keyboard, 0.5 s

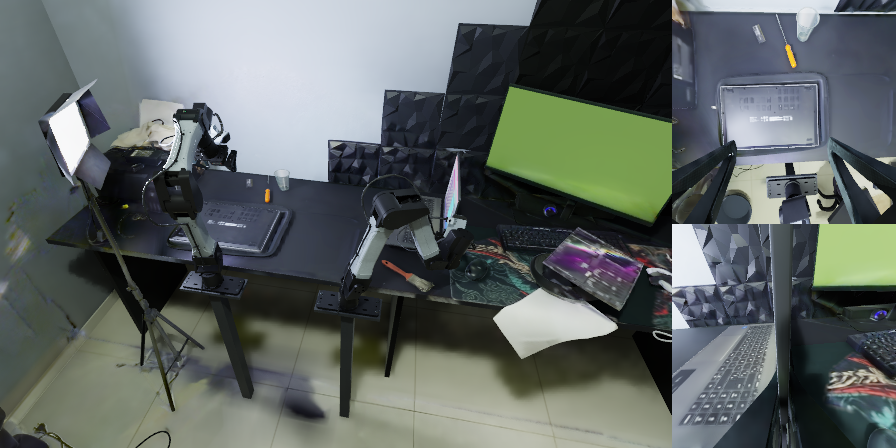R 397 836 980, 24 14 96, 97 5 -25, 5. L -399 663 1110, 10 90 41, 98 -2 -19, 98. Camera 959, 0 64 77, 100 0 0

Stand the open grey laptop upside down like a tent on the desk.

R> a40 r50 s8 k3 l15 x5
